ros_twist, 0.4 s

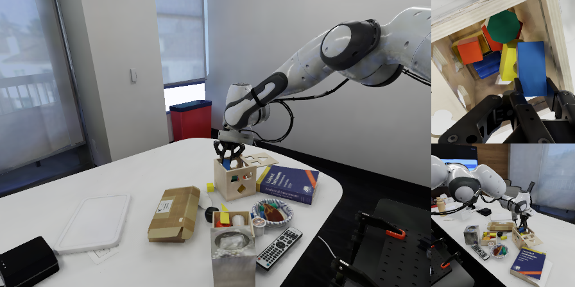R 754 -247 139, 21 1 -98, 77 62 17, 30. Camera 158 544 616, 59 -72 -37, -78 -63 -3

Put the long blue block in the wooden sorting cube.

twist: {linear: {x: -0.005, y: 0.000, z: -0.027}, angular: {x: 0.00, y: 0.01, z: 0.00}}
gripper: {position: 0.000}
